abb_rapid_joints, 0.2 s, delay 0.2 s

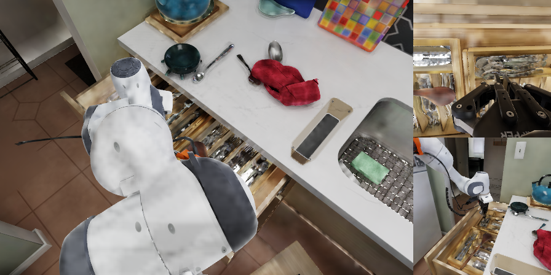R joints 5 33 -13 -102 10 141 61, 681 -86 150, 10 -3 -99, 96 27 9, 11. Camera 167 -13 952, 43 -24 -87, -51 -86 -2
MoveAbsJ [4.5,33.3,-12.5,-102.0,10.2,141.5,60.8], vmax, fine, tool0;
g_MoveTo 11.4;

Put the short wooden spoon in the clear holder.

MoveAbsJ [4.8,31.4,-12.6,-103.7,8.9,140.0,61.8], vmax, fine, tool0;
g_MoveTo 0.0;
